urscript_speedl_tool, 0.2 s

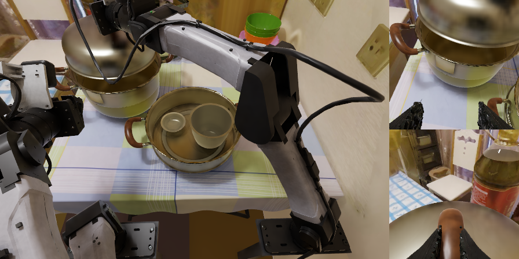R -238 234 546, -70 18 69, 71 5 71, 14. L -265 311 289, -10 46 88, 99 -1 12, 49. Camera 558, 0 81 59, 100 -1 0

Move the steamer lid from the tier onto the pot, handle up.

speedl(in_tool([-0.016, 0.001, -0.011, 0.00, 0.03, 0.00]), a=5) # right
rq_move(255) # right
speedl(in_tool([0.000, 0.000, 0.000, 0.00, 0.00, 0.00]), a=5) # left
rq_move(120) # left
